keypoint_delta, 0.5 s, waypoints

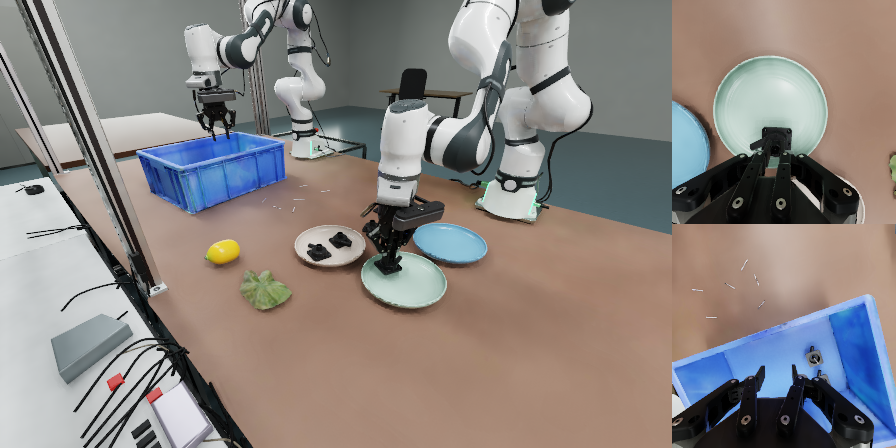R -437 254 1121, 2 100 0, -82 2 -57, 48. L 130 427 587, -2 100 0, -89 -1 -46, 18. Camera 479, 0 49 87, 100 0 0

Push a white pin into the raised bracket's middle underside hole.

R564508471497501490496500509 L503461500519500509487499493
